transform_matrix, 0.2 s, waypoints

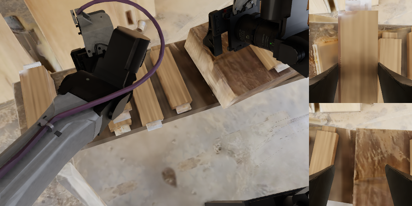R 444 -188 173, 77 24 -60, 31 -95 3, 82. L 395 108 145, 78 11 -61, 18 -98 5, 61. Camera 96 94 660, 36 -15 -92, -19 -98 9
right matrix: 0.559 0.312 0.768 0.444 0.207 -0.950 0.235 -0.188 0.803 0.027 -0.595 0.173; gripper: 0.082
left matrix: 0.596 0.180 0.783 0.395 0.150 -0.982 0.112 0.108 0.789 0.051 -0.612 0.145; gripper: 0.061

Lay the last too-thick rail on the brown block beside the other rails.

right matrix: 0.577 0.237 0.781 0.431 0.131 -0.972 0.197 -0.122 0.806 -0.012 -0.592 0.155; gripper: 0.083
left matrix: 0.534 0.142 0.833 0.382 0.130 -0.988 0.085 0.186 0.835 0.063 -0.546 0.185; gripper: 0.046
